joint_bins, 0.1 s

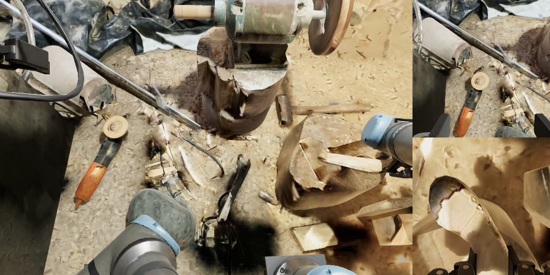R joints -119 -104 -128 -38 92 62, 326 -567 201, 0 0 -100, -100 2 0, 33. L joints -47 -54 -110 -85 73 41, 375 299 620, 48 1 -88, -3 -100 -3, 88. Camera 79 4 942, 44 -2 -90, -4 -100 1

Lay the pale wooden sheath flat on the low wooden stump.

128 128 128 128 128 128 1 128 128 128 128 128 128 255
